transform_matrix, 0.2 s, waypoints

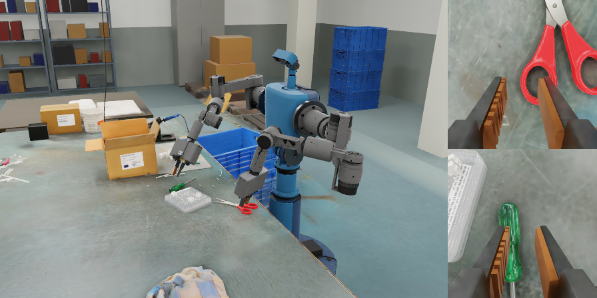R 560 4 74, 53 30 -79, 50 -87 1, 17. L 367 331 52, 14 -28 -95, -88 -48 1, 21. Camera 942 1678 811, -32 -88 -34, -94 34 0
right matrix: 0.681 0.501 0.534 0.560 0.399 -0.865 0.303 0.004 0.614 0.007 -0.789 0.074; gripper: 0.017
left matrix: 0.456 -0.878 0.143 0.367 -0.832 -0.478 -0.281 0.331 0.316 0.009 -0.949 0.052; gripper: 0.021

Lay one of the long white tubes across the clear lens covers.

right matrix: 0.730 0.409 0.548 0.552 0.336 -0.913 0.233 -0.028 0.596 0.014 -0.803 0.056; gripper: 0.016
left matrix: 0.455 -0.879 0.145 0.367 -0.832 -0.477 -0.283 0.331 0.317 0.008 -0.948 0.052; gripper: 0.020
